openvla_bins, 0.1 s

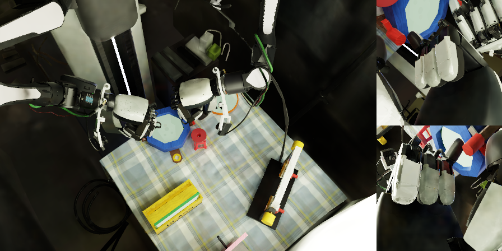R -138 22 964, 21 19 96, -98 0 21, 32, tips 45 101 68, 46 43 73, 24 75 6, 38 73 -9, 50 73 -26. L 8 -29 987, -20 17 96, -98 -6 -19, 33, tips 38 -102 73, 39 -42 75, 23 -73 11, 38 -72 -3, 48 -73 -18. Camera 924, 0 -43 -90

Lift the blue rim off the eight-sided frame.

128 128 128 129 128 127 103 128 128 128 128 127 128 128 128 128 128 128 128 128 128 128 128 128 128 128 128 128 106 128 127 128 128 128 128 128 128 128 128 128 128 128 128 128
